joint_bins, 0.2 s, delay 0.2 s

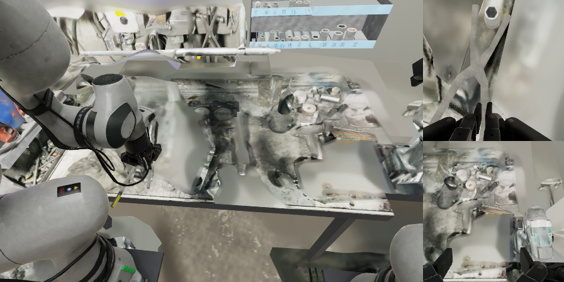R joints -2 -64 -8 -164 -6 128 -7, 350 -389 390, 49 -2 -87, 1 -100 2, 89. L joints 28 -2 -32 -168 -5 165 -23, 331 316 50, -1 0 -100, 39 -92 0, 10. Camera -100 1 699, 65 12 -75, 11 -99 -7

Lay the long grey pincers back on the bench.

128 128 128 128 128 128 128 255 123 117 131 128 121 118 133 1
